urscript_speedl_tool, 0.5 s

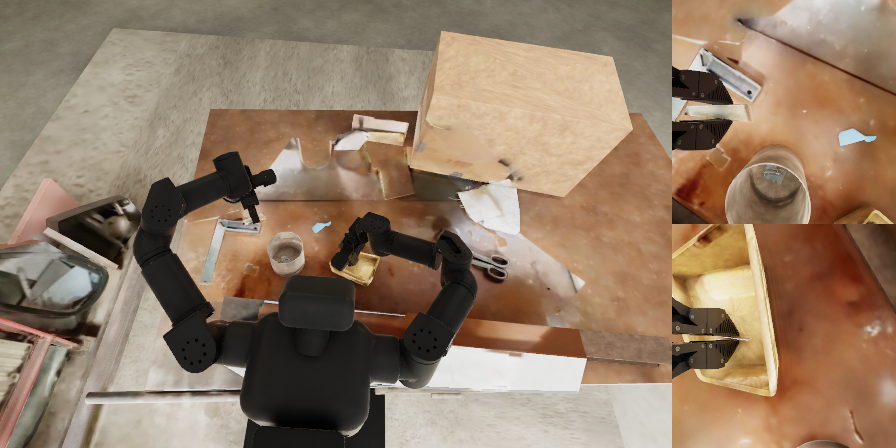R 85 1280 577, 0 100 0, -82 0 57, 5. L -276 1128 682, 0 100 0, 43 0 -90, 19. Camera 1297, 2 86 51, 100 -2 0

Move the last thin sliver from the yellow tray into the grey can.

speedl(in_tool([0.019, 0.022, -0.121, 0.01, 0.00, -0.01]), a=5) # right
rq_move(255) # right
speedl(in_tool([0.000, 0.000, 0.000, 0.00, 0.00, 0.00]), a=5) # left
rq_move(255) # left
